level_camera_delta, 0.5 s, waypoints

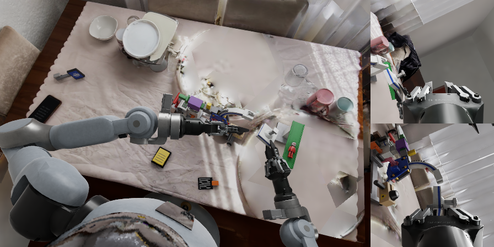R 293 811 223, -16 1 99, 37 -93 7, 19. L 168 654 223, 100 6 -3, 4 -92 -40, 28. Camera 1011, 0 94 35, 100 0 0

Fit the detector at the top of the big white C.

R497496538507481462481 L500500500500500500501
